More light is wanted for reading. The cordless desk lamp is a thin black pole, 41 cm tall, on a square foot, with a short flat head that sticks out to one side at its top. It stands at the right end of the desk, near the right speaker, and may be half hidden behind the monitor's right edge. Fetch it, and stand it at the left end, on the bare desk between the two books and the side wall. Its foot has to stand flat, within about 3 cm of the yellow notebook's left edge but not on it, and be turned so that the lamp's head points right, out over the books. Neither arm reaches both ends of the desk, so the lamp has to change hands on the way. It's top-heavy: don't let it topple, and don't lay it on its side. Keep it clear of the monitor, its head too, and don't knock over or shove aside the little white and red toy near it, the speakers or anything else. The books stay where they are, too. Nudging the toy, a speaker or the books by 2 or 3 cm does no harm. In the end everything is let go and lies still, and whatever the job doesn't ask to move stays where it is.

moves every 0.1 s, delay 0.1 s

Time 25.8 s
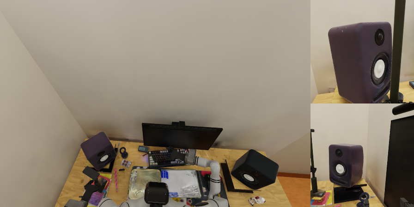C547 R518747355409523535534493594061e593756281 L395769317512523597598510485014e422724210

L466500495500491499490
L465499496500492500490
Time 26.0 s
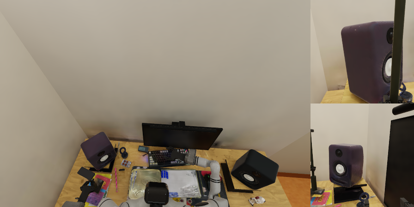C547 R518747355409523535534493594061e593756281 L388770316506522597599510492014e422724210

L465499497500492500490
L465500499501491500490
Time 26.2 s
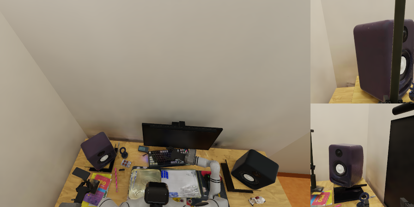C547 R518747355409523535534493594061e593756281 L381770315500523597599510498014e421725210

L466501499501492500490
L466501500501492499490
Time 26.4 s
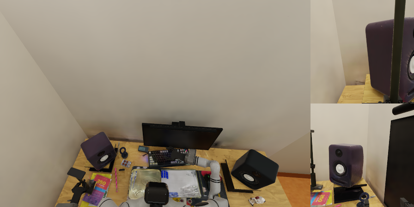C547 R518747355409523535534493594061e593756281 L373770314493522597599510504014e420726211

L466501500500492500490
L480500500500495500490
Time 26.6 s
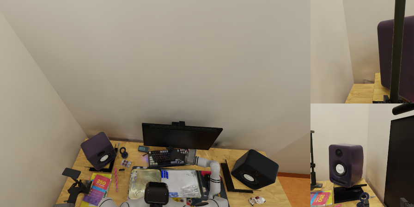C547 R518747355409523535534493594061e593756281 L366771314488522597599510510014e419727212

L483501500500496500490
L482502501501496500490
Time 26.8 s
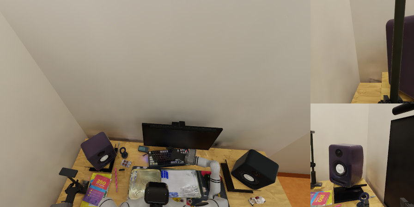C547 R518747355409523535534493594061e593756281 L362771314484523596599510514014e418728213

L480503501501495500490
L487501501501497500490
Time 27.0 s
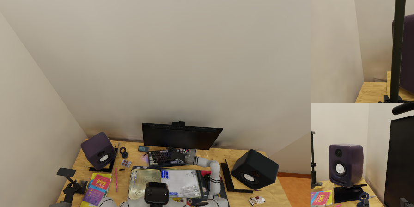C547 R518747355409523535534493594061e593756281 L358772314481522596598510517014e417729214

L491503500500498500490
L492504500500498500490
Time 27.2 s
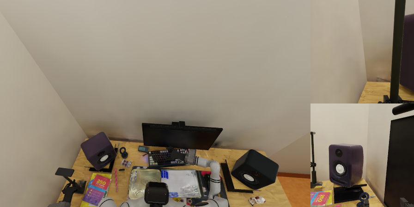C547 R518747355409523535534493594061e593756281 L356773314479522595598510519014e416730215

L493505500
L495505500500499500490
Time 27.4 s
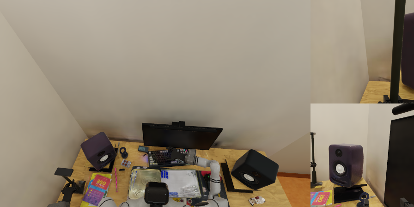C547 R518747355409523535534493594061e593756281 L354774314478522595597510521014e415730215

L496504500501499500490
L496505500501499500490
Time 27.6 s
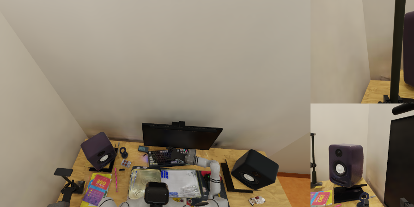C547 R518747355409523535534493594061e593756281 L353775314477522595597510521014e415731216

L495505500500499499490
L498502500
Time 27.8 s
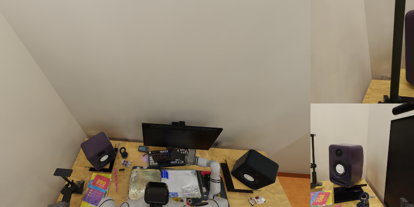C547 R518747355409523535534493594061e593756281 L352776314476522594597510523014e415732217

hold
hold
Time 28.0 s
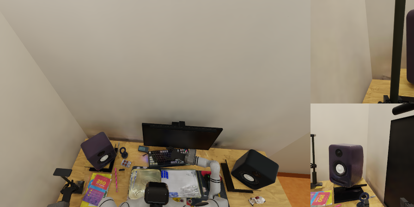C547 R518747355409523535534493594061e593756281 L351776314476522594597510523014e415733217

hold
hold
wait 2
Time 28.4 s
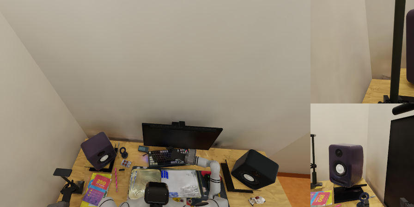C547 R519747355409523535534493594061e593756281 L351776314476522594597510523014e414732217

hold
L499505500
L498510500
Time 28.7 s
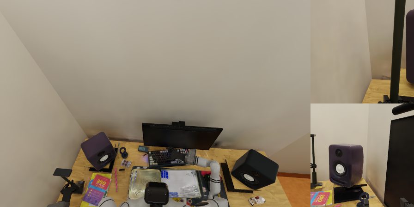C547 R519747355409523535534493594061e593756281 L351777314476522594597510523014e414733217

L499510501
L501508502
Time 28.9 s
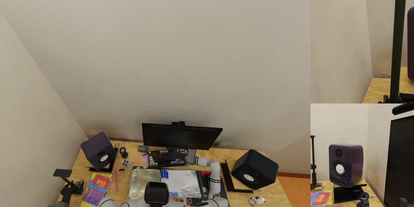C547 R519747355409523535534493594061e593756281 L350779314475522594597510523014e414734218

L501508502
L501508501
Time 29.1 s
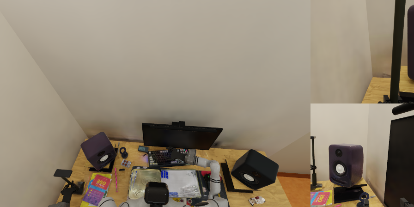C547 R519747355409523535534493594061e593756281 L350780314475522594597510523014e414735219

L502506501
L502505501
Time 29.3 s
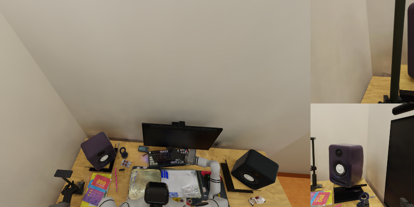C547 R519747355409523535534493594061e593756281 L350782314475522594597510523014e413736219

L502506501
L501506501
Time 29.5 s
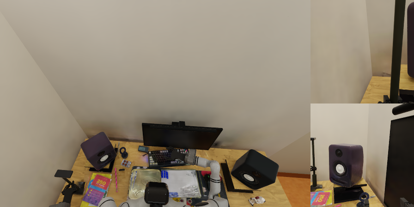C547 R519747355409523535534493594061e593756281 L350782314476522595597510523014e413736220

L501505500
L501505500
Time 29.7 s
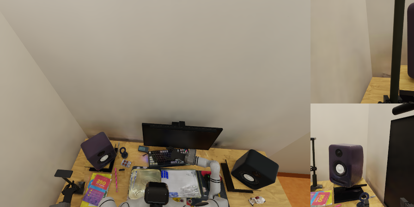C547 R519747355409523535534493594061e593756281 L350782315476521595597509523014e413737220

L501505499
L501505499
L501505499
L501505499
L501505500
L501504500
L501504499
L501504499
L501504499
L501504499
L501504499
L501504499
L501504499
L501504499499500500540
L501504499499500500540
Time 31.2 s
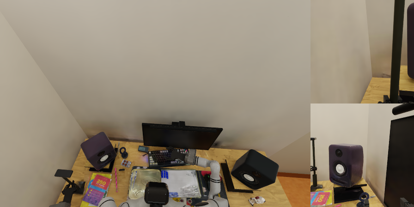C547 R519747355409523535534493594061e593756281 L350783315476522595597510522018e413737220

L499499500500499500540
L498496500501499501521
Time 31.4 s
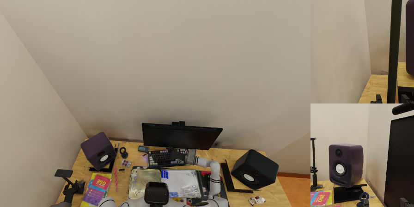C547 R519747355409523535534493594061e593756281 L351784315476523594597510522048e414737220

L499496500501500500508
L499498500
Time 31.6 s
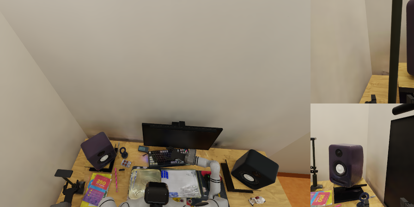C547 R519747355409523535534493594061e593756281 L351784315476522594597510523061e414737220

hold
hold
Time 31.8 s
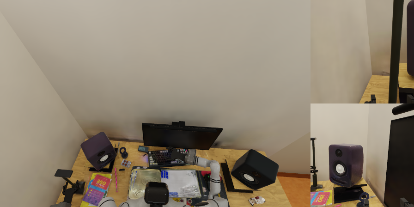C547 R519747355409523535534493594061e593756281 L351784314476522594597510523062e414737220

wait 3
L502499493
L503499486
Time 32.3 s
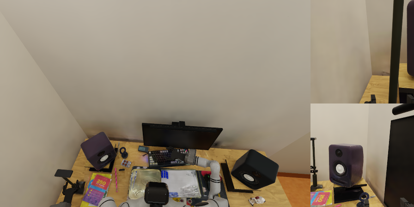C547 R519747355409523535534493594061e593756281 L351783314476522595597510522062e414737220

L504501476
L505501471
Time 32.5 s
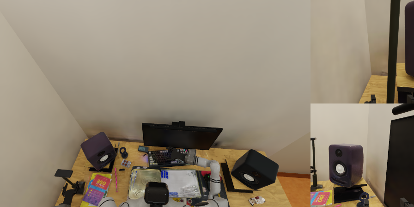C547 R519747355409523535534493594061e593756281 L352783311476522595597510522062e415736219

L503501481
L503501484
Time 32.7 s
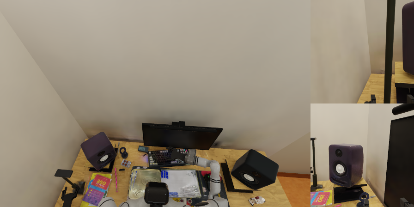C547 R519747355409523535534493594061e593756281 L353783306476522594597510522062e416736218

L504500483
L503501481
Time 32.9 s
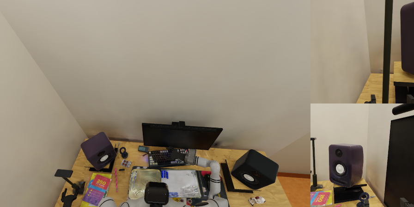C547 R519747355409523535534493594061e593756281 L354783303476522595597510522062e417735217

L502500488
L502501489
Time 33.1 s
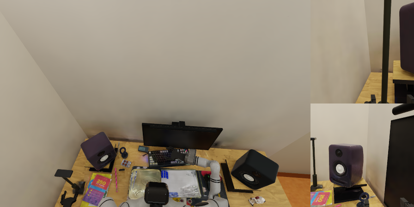C547 R519747355409523535534493594061e593756281 L354783300476522595597510522062e418735216

L502501490
L501501490
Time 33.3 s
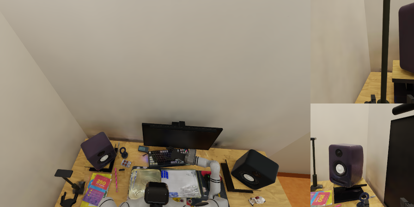C547 R519747355409523535534493594061e593756281 L355783298476522595597510522062e419735216

L501500491
L501500491
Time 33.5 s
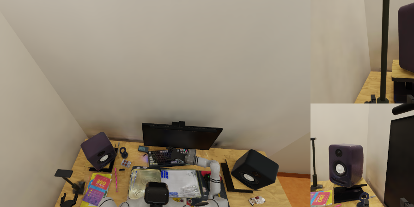C547 R519747355409523535534493594061e593756281 L355783297476522595597510522062e419734216

L502501491
L501501493
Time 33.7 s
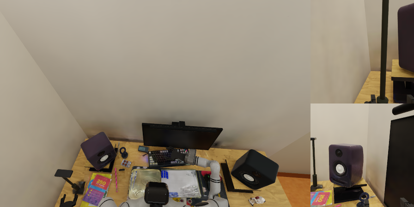C547 R519747355409523535534493594061e593756281 L356783295476522595597510522062e419734215

L500501496
hold
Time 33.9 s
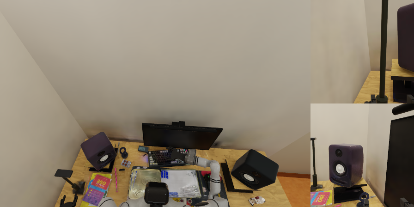C547 R519747355409523535534493594061e593756281 L356783294476522595597510522062e419734215

hold
hold
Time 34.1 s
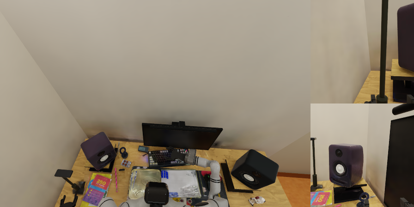C547 R519747355409523535534493594061e593756281 L356783294476522595597510522062e419734215

hold
hold
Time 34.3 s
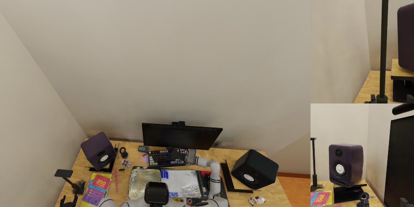C547 R519747355409523535534493594061e593756281 L356783294476522594597510523062e419734215

hold
hold
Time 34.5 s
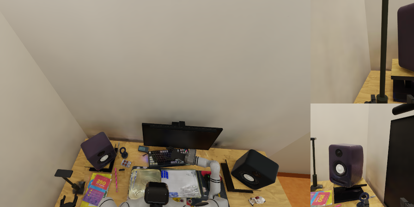C547 R519747355409523535534493594061e593756281 L356783294476522594597510523062e419734215

hold
hold
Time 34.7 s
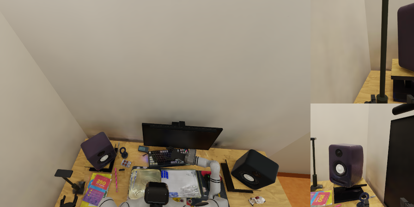C547 R519747355409523535534493594061e593756281 L356783294476522594597510523062e420734215

hold
hold
